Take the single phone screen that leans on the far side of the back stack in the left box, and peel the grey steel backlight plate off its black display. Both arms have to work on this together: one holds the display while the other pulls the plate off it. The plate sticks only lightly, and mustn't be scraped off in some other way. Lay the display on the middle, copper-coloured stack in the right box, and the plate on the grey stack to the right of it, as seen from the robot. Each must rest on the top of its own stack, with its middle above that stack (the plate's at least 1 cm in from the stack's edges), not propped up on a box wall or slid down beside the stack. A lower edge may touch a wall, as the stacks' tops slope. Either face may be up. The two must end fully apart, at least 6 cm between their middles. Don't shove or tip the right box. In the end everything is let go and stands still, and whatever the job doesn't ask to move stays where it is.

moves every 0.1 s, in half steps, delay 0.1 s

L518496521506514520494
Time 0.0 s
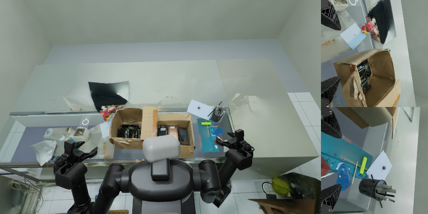C556 R600810399466558574592505538092e566801298 L382774370531558576593501462092e395785273

L535492541509530539494
L555490558512542551488
L559490564515548559490e469472490
L563494561515550561486e459460487
L561500555511550559490
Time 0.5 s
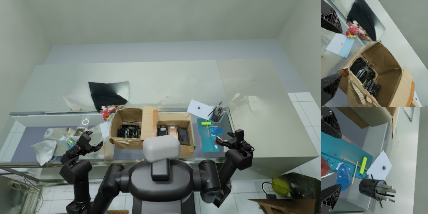C556 R600810399466558574592505538092e566801298 L393771384528562573564545438079e390781275

L559500556511552559486
L555502556511554559490
L550504552509554558486
L548504550509554558490
L544506549509554558486
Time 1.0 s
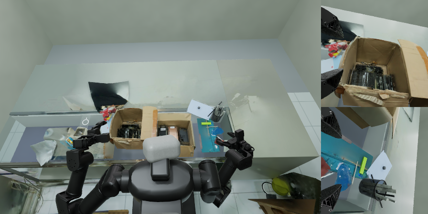C556 R600810399466558574592505538092e566801298 L407770398526569568498571429060e375767281

L544508547506556556490
L540508545506556554487
L538504545508558556491
L536504543506558554486
L533506541504558554490
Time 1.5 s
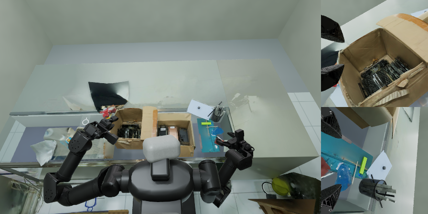C556 R600810399466558574592505538092e566801298 L418771409524576560433558454042e363745299

L529508540504560554486
L527508536504560552490
L525508534502562550486
L525510534502562550490
L520514530500564548488
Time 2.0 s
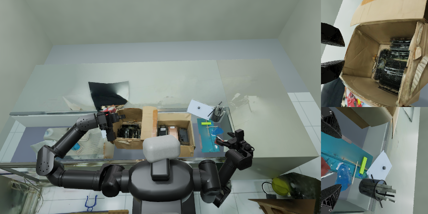C556 R600810399466558574592505538092e566801298 L426773418519584551402520504023e364717321

L522516526498564546492
L520512526498564544492
L524514524495566543495
L522514522493568541500
L524516520493568539500
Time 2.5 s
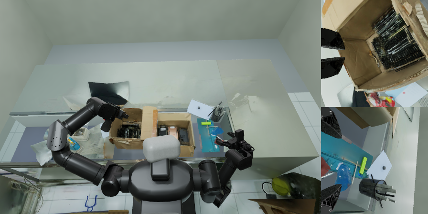C556 R600810399466558574592505538092e566801298 L431777424513591538422486561013e378697340

L523516516491570537500
L523520510487570535500
L522524504484572531500
L516530501482572529500
L506560500484556523500
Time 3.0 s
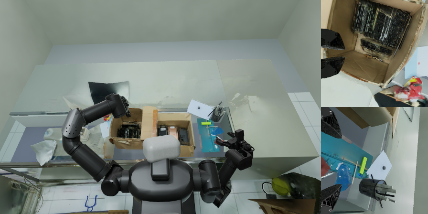C556 R600810399466558574592505538092e566801298 L436782427505597522481479596013e390692352

L504584504487542517500
L500616502489520509500
L500632504492504505500
L500624502
L502608500
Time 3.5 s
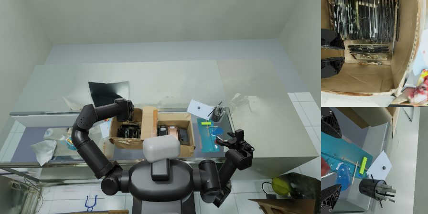C556 R600810399466558574592505538092e566801298 L437807430501599516500484599013e397698360

L500578502496500500500
L500556500
L498526502
L500510500
hold
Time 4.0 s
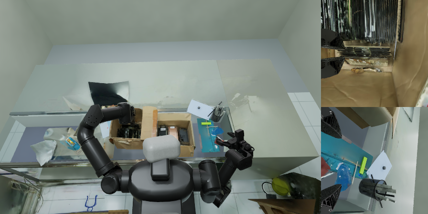C556 R600810399466558574592505538092e566801298 L437819430501599514500486599013e400706365

hold
L499516508
L497532514
L495542512
L495542512498502500500
L495532510
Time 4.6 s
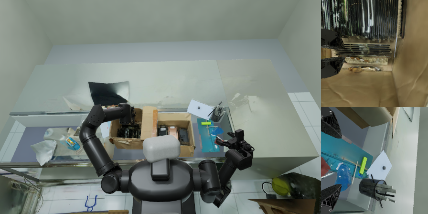C556 R600810399466558574592505538092e566801298 L437826433502599514501486599013e401709367

L495522508
L498512504
L500504500
hold
hold
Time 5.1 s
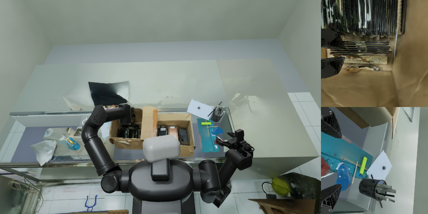C556 R600810399466558574592505538092e566801298 L437828434502599514501486599013e402711368

L500502500
L500504500
L500506500
L498508500
L498506500
L498506500
L500506500
L500506500
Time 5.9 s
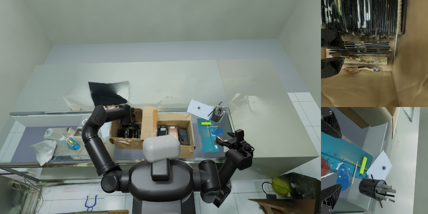C556 R600810399466558574592505538092e566801298 L436830434502599513501487599013e402712369

L500506500
L500506500
L500506500
L498506500
L500500500
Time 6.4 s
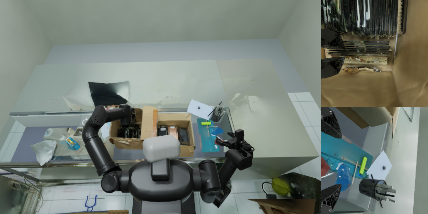C556 R600810399466558574592505538092e566801298 L436830434502599514501486599013e403713369

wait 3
L500502502
L500502506
L501502508
L498504506
L498502506
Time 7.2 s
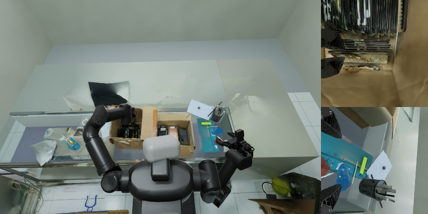C556 R600810399466558574592505538092e566801298 L437831435502599513501487599013e403713369

L499502508
L499500510512502501500
L499498512522502500500
L499496512528500500500
L497494512530500500500
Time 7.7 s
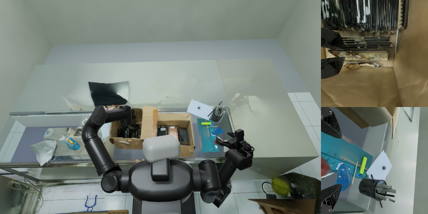C556 R600810399466558574592505538092e566801298 L437830437502597525501475597014e401712368

L499494510528500500500
L503496508526500500500
L508498505516500499500
L514504499506500500500
L520506496
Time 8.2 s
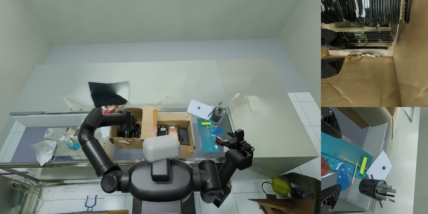C556 R600810399466558574592505538092e566801298 L437828439501591542501458591013e397712366

L526506494
L525508492
L521508492
L516506495
L512506495
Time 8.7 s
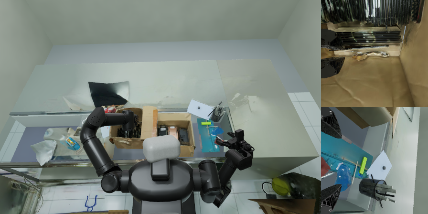C556 R600810399466558574592505538092e566801298 L442828439501591542501458591013e400713367

L507508485496502496500
L502508476492502495500
L498502476494502494504
L499492488499502492500
L525488488503508484500
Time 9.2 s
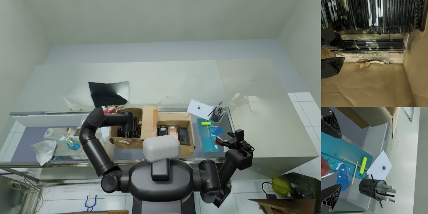C556 R600810399466558574592505538092e566801298 L444829435506592539501461592015e397713366

L545492482504510476500
L543496487504508480500
L529500492503504488500
L518502495
L508500497
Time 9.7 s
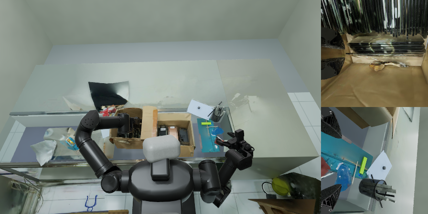C556 R600810399466558574592505538092e566801298 L452828432521589540501458591016e393714363

hold
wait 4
L500506506
L501512512
L497518518
L500520520
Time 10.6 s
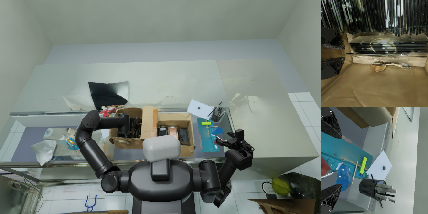C556 R600810399466558574592505538092e566801298 L453830434521589541501458591016e394715364

L500518520
L499514518
L499508516502500502494
L499504512502500502494
L498500506500500500485
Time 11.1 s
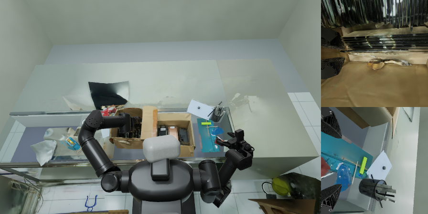C556 R600810399466558574592505538092e566801298 L453833438521589541501458591012e396718366

L498498504500500500488
L498498504500500500494
L496500502
L496500502
L496500502
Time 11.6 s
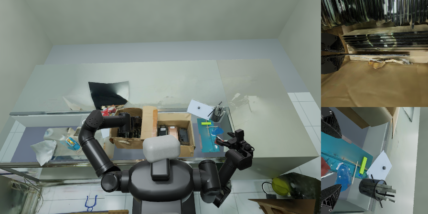C556 R600810399466558574592505538092e566800297 L453833438522589541501458591002e395717365

L496500502
L496500502
hold
R474480504510486495500 L496486498
R448458508517472489500 L498472494
R431442510523462484500e520492470 L501450492
R421436512527458482500e532490467 L503440490
R418438508526456480495 L497416488
R417436511527456482495 L495400484
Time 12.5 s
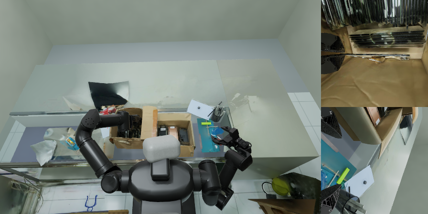C556 R583796402449549571574482565092e570799295 L451822436520589540501459591001e393709362

R415436513527456482494e544486499 L497380484496500500499
R415436517529454482500e558480501 L499374482490500501499
R413452511527454482500 L501364486488502499499
R413460515527456484500 L499362486484500499499
R411464517527454482500e553478530 L503360484486506499499
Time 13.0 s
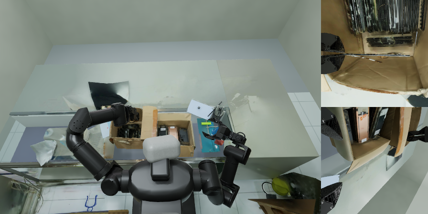C556 R561781405430542558539454580086e580796298 L449793429520594528501471596002e389694352

R411468519527454482500e563470535 L509360483488512499499
R409480517527454482493 L524402472500530494499
R407482517527456484493 L537442467513548487499
R407480517527456482492 L542484447513554485499
R407478519529454482495e535464584 L540498449513552485499
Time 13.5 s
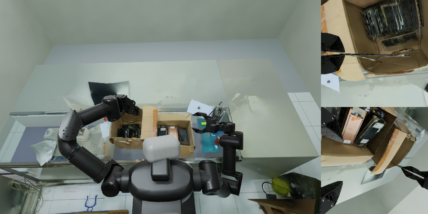C556 R538775409418542538498431572079e588790312 L455772422532592522529468590002e385689343

R409478521529454482495e533456592 L544502448513552485499
R411482519527454482500 L542502450515552485499
R407478519527454482500 L542504449513552485499
R407476521527456482500 L542504449513552485499
R405474522529456482495e479440612 L541502455515550485499
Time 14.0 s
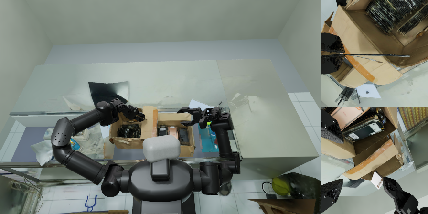C556 R515770414414549514461419544075e588780337 L466772410552584513562452563002e377697340

R407474521529454482495e473428613 L541500457515550485499
R411478521528454480494 L541500455515552485499
R407476521529456482500 L541500457515552485499
R411492513525462486500e434430583 L537500461513546487499
R418510508519468486500e445436563 L532500467511538489499
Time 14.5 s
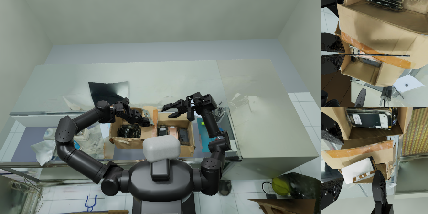C556 R492765418420560496440420503069e576767361 L475773399565576497574437524002e378702345

R442530503513478487500 L524498476507528493499
R454532498509484491500 L519498482506520496499
R472526498506490496500 L511496491504510496499
R480518498502494498500e505476510 L506496496
R490508499e517476507 L504496498
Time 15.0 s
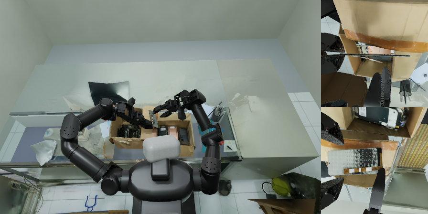C556 R481771417425565490436424489069e567760368 L479773395567574491574434510002e381703349

R504510504 L502496498
R502504502 L502498498
hold
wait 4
R492504501502500500500
R486508501504498502500
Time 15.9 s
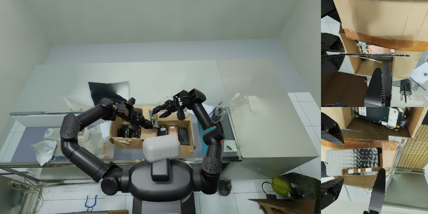C556 R481773418426567491434425489069e569757369 L479773395567573491574433510002e381704349

R480510500
R482512501502498502500e496496502
R486508499e500494502
R494508500
R496504500
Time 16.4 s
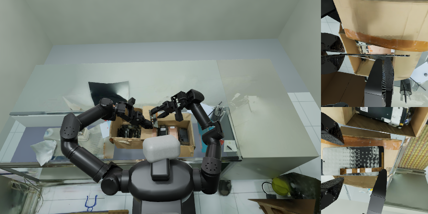C556 R477775418425566491436425486069e568757370 L479773395567573491574433510002e381704349

R496500500
hold
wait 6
R498502498
R498502498
R498502498502500502485
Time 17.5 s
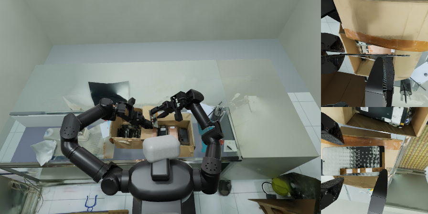C556 R477775418425566491435425486069e567757370 L479773395567573491574433510002e381704349

R498502498502500502485
R500500498500500500487
R500498500500500500491
R500498500500500500491
R500500500500500500492
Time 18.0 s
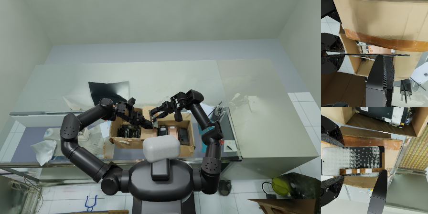C556 R477775418425566492436425485062e568758369 L479773395567574491574434510002e381704349

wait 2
R502498500502502502490
R504496502504506502490
R506494502506508502490
R508492501508510503490
R510490501512514503490
R510490499512516503490
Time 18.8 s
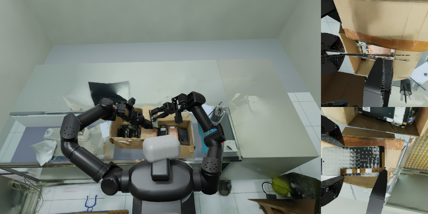C556 R478774418424565502435425485062e572762366 L479773395567573491574433510002e381704349

R510490497512514505490
R510490497512514505490
R510490501508508503490
R511488507
R517486509
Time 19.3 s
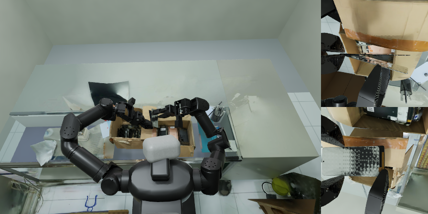C556 R480772418423562513436425484062e577767361 L479773395567573491574433510002e381704349

R523482508
R523484506
R521486506
R512492505
R506496504
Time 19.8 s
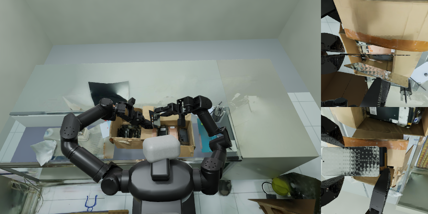C556 R484768419423562513436424484062e579765361 L479773395567573491574433510002e381704349

R504500502
hold
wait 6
R524512494499502482490
R547522488497504464490
R561522481496504452490
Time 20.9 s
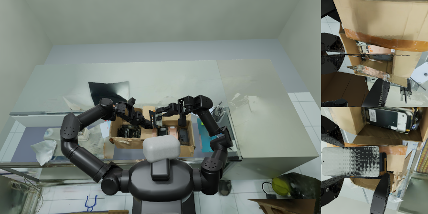C556 R490771418432572514427433487062e581761362 L479773395567573491574433510002e381704349

R566528477496504446490
R570528476498502446490e529434514
R570530476498502446490e527432514
R577530480497504442490
R572530478495502442490
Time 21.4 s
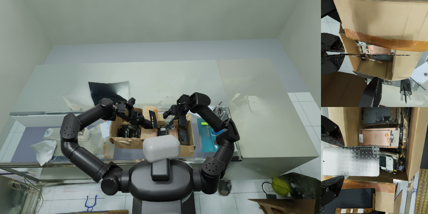C556 R509779413475596512403475493062e587747365 L479773395567573491574433510002e381704349

R572530478496502444490e519390515
R581530482497504442490
R577548484498504446490
R571566484498504452490e491446509
R551588490498502470490
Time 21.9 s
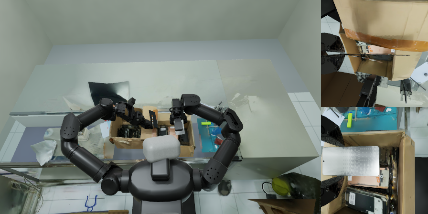C556 R527790408520598508402521497062e589730367 L479773395567573491574433510002e381704349

R532598495499500488490
R522602496
R520600494e502518498
R514582497e498504500
R516562501
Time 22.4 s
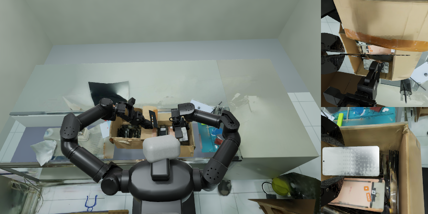C556 R532812407524597508403525497062e589732367 L479773395567573491574433510002e381704349

R510540503
R506530500
R502516500e496492502
R500506500e496488504
hold
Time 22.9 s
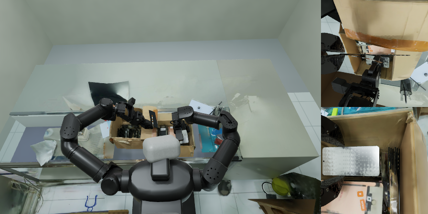C556 R533820407525596508403526497062e588733367 L479773395567573491574433510002e381704349

hold
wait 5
R500504502
R502508504
R502510504
R502510502
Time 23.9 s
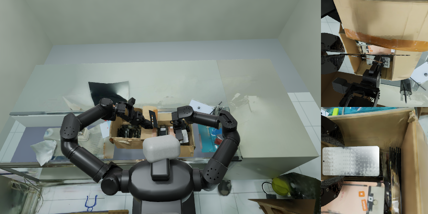C556 R533820408525596508403526497062e587732368 L479773395567573491574433510002e381704349

R502510502e494486504
R504510504e494484504
R506506506
R502506504
R502508504
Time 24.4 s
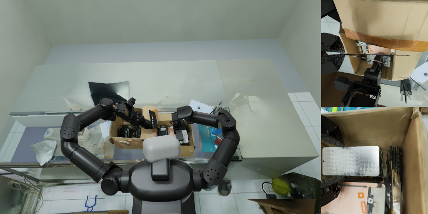C556 R533822408525596508403526497062e587731368 L479773395567573491574433510002e381704349

R502510504
R504512504
R502508502
R500508500e496492502
R500500500
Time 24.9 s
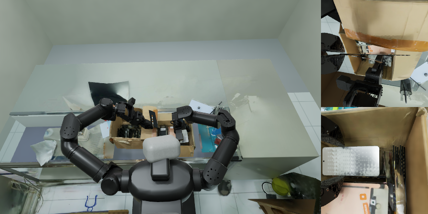C556 R534823409525596508403526497062e586731369 L479773395567573491574433510002e381704349

R500500500
hold
hold
hold
R500500500500500500514
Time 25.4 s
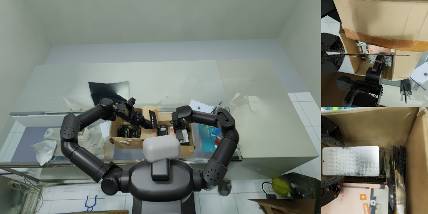C556 R534823410525596508403526497062e586730369 L479773395567573491574433510002e381704349

R500500500500500500506
R500498500
R500496500
R496462498
R492428497
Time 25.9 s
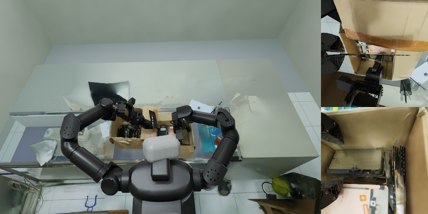C556 R534821409526596507403526497068e586728369 L479773395567573491574433510002e381704349

R488398501
R488388501
R506384502
R526388502
R562410503e543440462 L537508491499510512499
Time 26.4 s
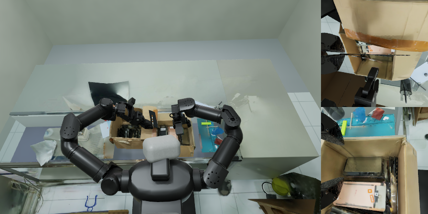C556 R534795408526596507403526497068e590718365 L479773395567573491574433510002e385702352

R584428501e552446452 L575518480498520522499
R606444500 L608526469496530530499
R608454497 L618534469497532534499
R596466498 L614548469497532532499
R582470501 L604562474498528528499
